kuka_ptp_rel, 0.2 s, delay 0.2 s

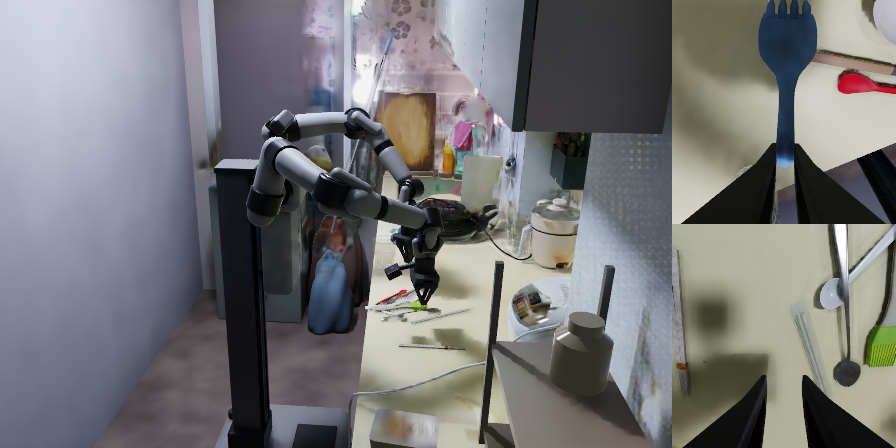R joints -74 44 -77 -79 -58 -64 -32, 471 -205 88, 1 1 -100, -18 98 1, 25. L joints -100 14 -115 -78 128 46 7, 434 82 87, 1 0 -100, -54 -84 0, 13. Torso joints 609. Base. Camera 377 -1773 882, -9 93 -34, 100 10 0

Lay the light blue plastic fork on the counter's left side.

R: PTP_REL {A1 -1.41, A2 -0.28, A3 -2.32, A4 -3.78, A5 3.75, A6 3.11, A7 -3.42}
R: GRIP(26.0)
L: PTP_REL {A1 3.96, A2 3.28, A3 2.96, A4 3.52, A5 -0.78, A6 2.05, A7 1.13}
L: GRIP(0.0)
